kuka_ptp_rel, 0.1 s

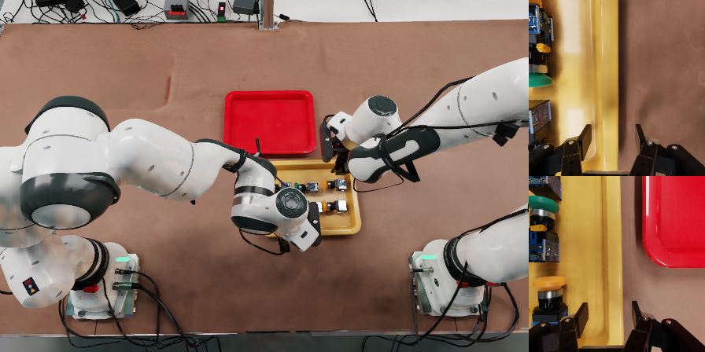R joints 17 13 23 -149 5 168 -56, 327 -210 32, 0 15 -99, 100 3 0, 57. L joints -56 30 -25 -123 22 148 -7, 83 -26 24, -4 0 -100, -100 -2 4, 56. Camera -93 27 1032, 35 0 -94, -1 -100 -1

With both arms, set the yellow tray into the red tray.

R: PTP_REL {A1 -0.21, A2 -0.02, A3 0.17, A4 0.00, A5 0.14, A6 -0.05, A7 -0.21}
R: GRIP(56.2)
L: PTP_REL {A1 0.06, A2 0.01, A3 -0.05, A4 -0.03, A5 0.11, A6 0.05, A7 -0.03}
L: GRIP(54.9)
